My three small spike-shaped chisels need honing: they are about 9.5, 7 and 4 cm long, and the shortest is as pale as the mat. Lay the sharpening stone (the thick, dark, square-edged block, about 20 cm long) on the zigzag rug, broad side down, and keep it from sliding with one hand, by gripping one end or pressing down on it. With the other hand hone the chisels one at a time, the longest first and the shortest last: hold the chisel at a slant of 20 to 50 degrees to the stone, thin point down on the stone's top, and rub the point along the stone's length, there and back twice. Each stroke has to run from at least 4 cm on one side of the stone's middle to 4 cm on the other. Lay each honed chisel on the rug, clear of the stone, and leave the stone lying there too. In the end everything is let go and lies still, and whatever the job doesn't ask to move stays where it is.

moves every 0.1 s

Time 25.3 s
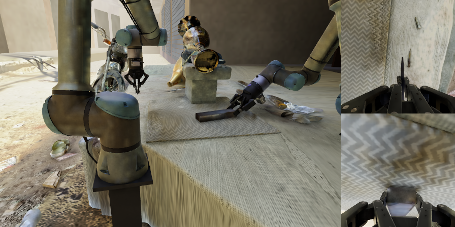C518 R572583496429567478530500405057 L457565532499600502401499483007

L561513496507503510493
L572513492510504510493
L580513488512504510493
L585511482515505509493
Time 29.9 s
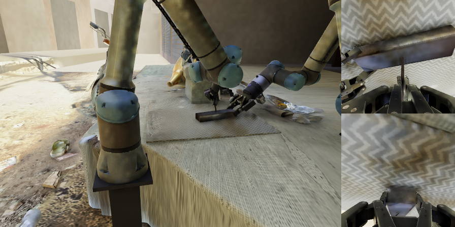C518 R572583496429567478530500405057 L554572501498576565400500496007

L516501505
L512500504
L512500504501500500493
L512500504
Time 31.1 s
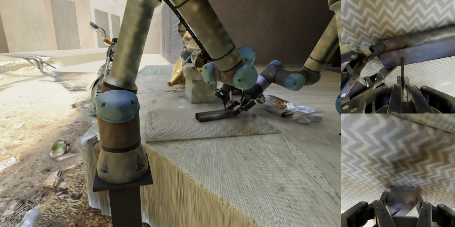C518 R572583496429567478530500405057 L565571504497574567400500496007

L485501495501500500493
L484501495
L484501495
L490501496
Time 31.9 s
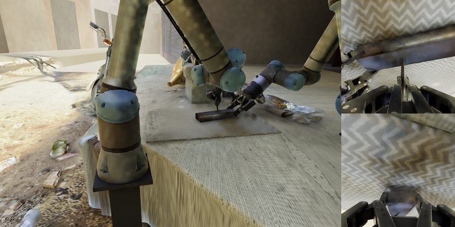C518 R572583496429567478530500405057 L555572501497573568400500497007

L484500495
L484500494
L488500496
L489500496
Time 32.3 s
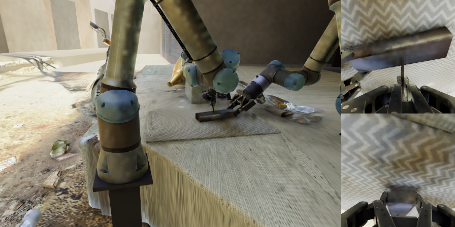C518 R572583496429567478530500405057 L550572500497572569400500497007

L488501496501500500493
L484500495
L484500495
L484500495501500500493
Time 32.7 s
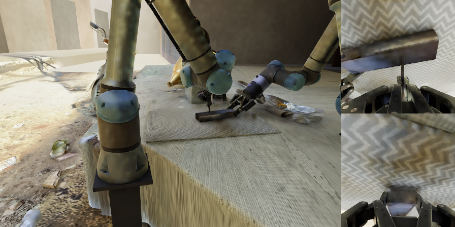C518 R572583496429567478530500405057 L544572498497572569400500497007

L484500495
L488500496
L498501499
L506502502501500500493
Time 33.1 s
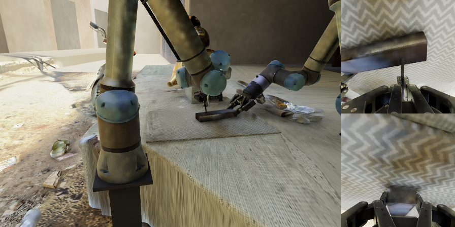C518 R572583496429567478530500405057 L541572497497571570400500497008

L512501504
L514500504
L516500505501500500493
L516501505
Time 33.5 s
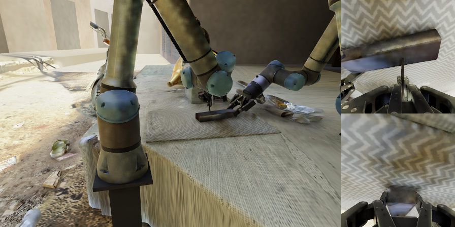C518 R572583496429567478530500405057 L546572499497571571400500497007

L511500503
L511500503501500500493
L512500504
L516500505
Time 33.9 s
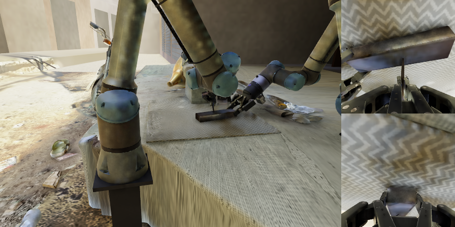C518 R572583496429567478530500405057 L551572500497570572400500497007

L516500505501500500493
L515500505
L516500505
L512500503
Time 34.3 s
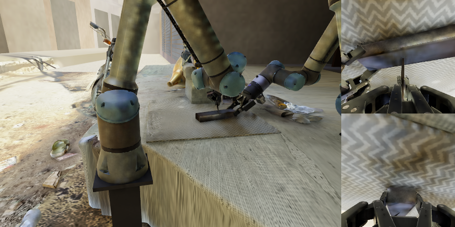C518 R572583496429567478530500405057 L557572502498569572400500497007

L512501503501500500493
L512501504
L516500505
L516500505501500500493
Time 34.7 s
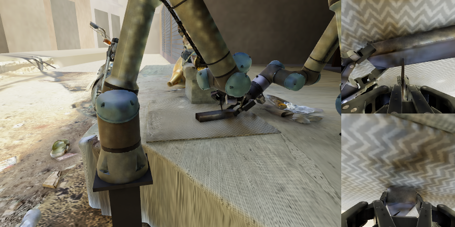C518 R572583496429567478530500405057 L561572503498568573400500497007

L515501505
L515501505
L512500504501500501493
L502500501
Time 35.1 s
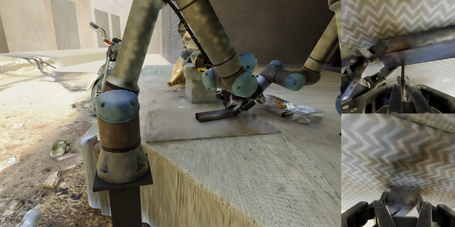C518 R572583496429567478530500405057 L566572505497568574400500497007

L494501498
L488502496
L486501495501500500493
L484501495
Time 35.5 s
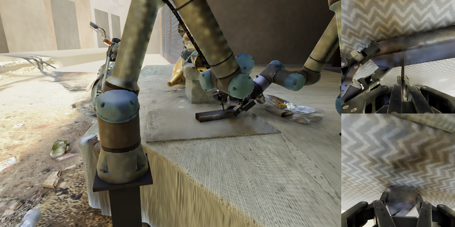C518 R572583496429567478530500405057 L562572504497567574400499497007

L484501494
L489501496
L489500496501500500493
L488500496
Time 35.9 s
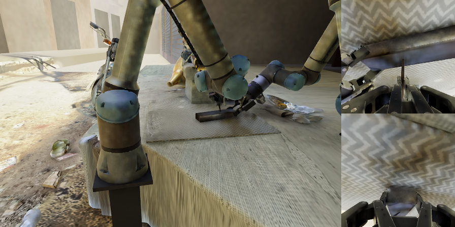C518 R572583496429567478530500405057 L558573502497566575400499497007

L484500495
L485500495501500499493
L485500495
L485500494502500500493
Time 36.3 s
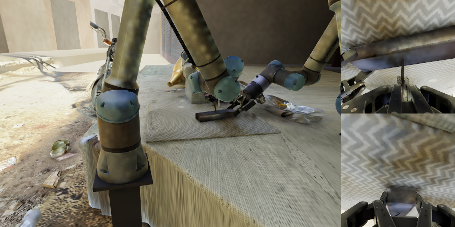C518 R572583496429567478530500405057 L552573500497566575400500497007

L488500496
L488500496
L487500496
L484500495
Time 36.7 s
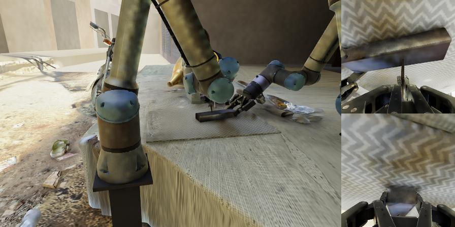C518 R572583496429567478530500405057 L547573499497565576400499497007

L485500495501500500493
L484500495
L484500495
L488500496
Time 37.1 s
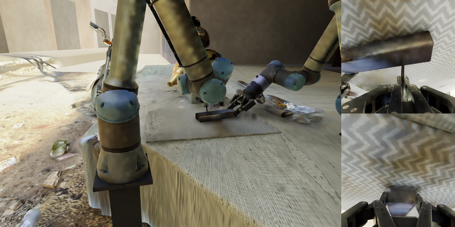C518 R572583496429567478530500405057 L541573497497564577400499497007

L487486495
L485472494
L469461490
L459462487
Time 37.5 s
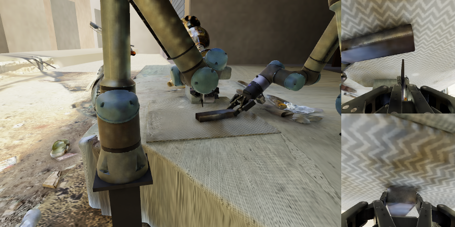C518 R572583496429567478530500405057 L534563495497564576400499497007

L468476490
L488490496
hold
hold
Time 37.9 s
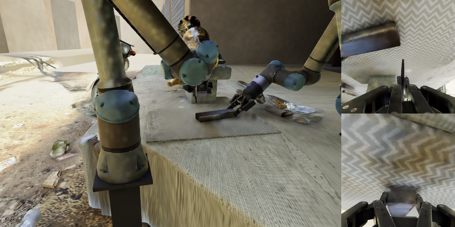C518 R572583496429567478530500405057 L528559493497564577400500497007

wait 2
L496505499499499500493
L484517497493496500493
L468534493484493499493
L455545487476490498493
L451549480473488496493
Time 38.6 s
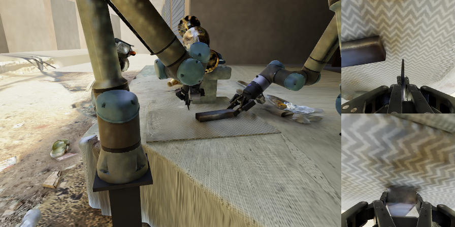C518 R572583496429567478530500405057 L517571490492579561401499487008

L452546473472486495493
L458539470474487494493
L468528471479489494493
L481517480486493496493
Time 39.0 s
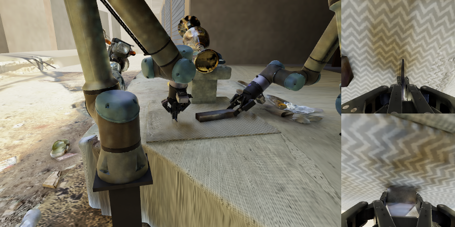C518 R572583496429567478530500405057 L503584480491594533404500473008

L492507490494496498493
L498502498
hold
hold
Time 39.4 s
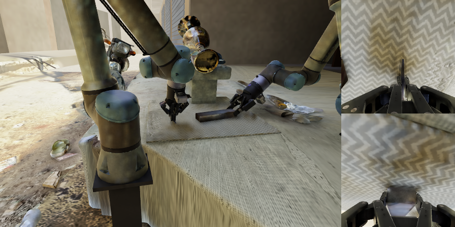C518 R572583496429567478530500405057 L501585479491595530405500470008

hold
L499501500
L499502500
L499503499
L500502499
L500502500
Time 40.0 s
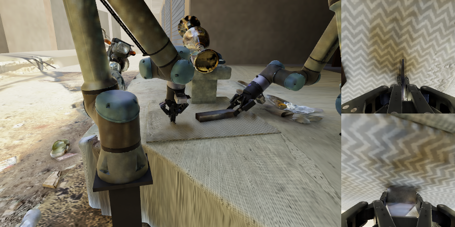C518 R572583496429567478530500405057 L501586479491595530405500470008

L500502500
L500502500
L500502500
L500503500
